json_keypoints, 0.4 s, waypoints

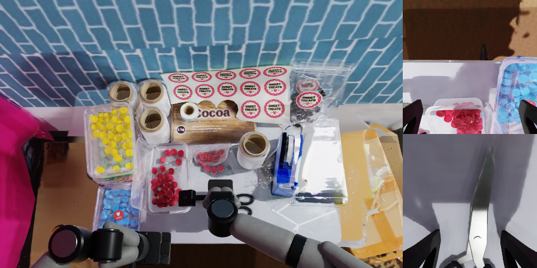R 431 -13 13, 0 0 -100, 100 -1 0, 55. L 307 166 141, 1 -5 -100, 2 100 -5, 89. Camera 280 5 978, 35 4 -93, 0 -100 -4
{"right": {"points": [431.0, -12.6, 133.0, 393.3, -12.2, 13.1, 468.4, -12.8, 13.0]}, "left": {"points": [306.0, 172.5, 260.9, 308.3, 221.1, 138.3, 305.9, 111.8, 143.8]}}

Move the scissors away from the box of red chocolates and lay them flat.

{"right": {"points": [429.7, -12.8, 133.5, 412.0, -13.2, 13.5, 447.0, -13.6, 13.5]}, "left": {"points": [307.1, 175.2, 261.0, 309.4, 223.6, 138.3, 307.0, 114.3, 144.0]}}
